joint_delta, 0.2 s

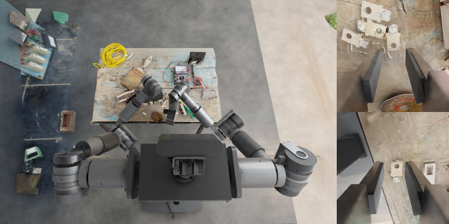R joints 143 -109 -129 -64 23 115 -28, 363 16 29, -1 0 -100, 97 -23 0, 19. L joints -114 -105 133 -90 -7 117 -60, 460 149 27, 0 -1 -100, 21 -98 1, 22. Camera -43 55 1203, 35 -1 -94, 0 -100 1

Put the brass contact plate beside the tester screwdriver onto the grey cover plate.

R501501499502502498495499 L500500500500500500500499
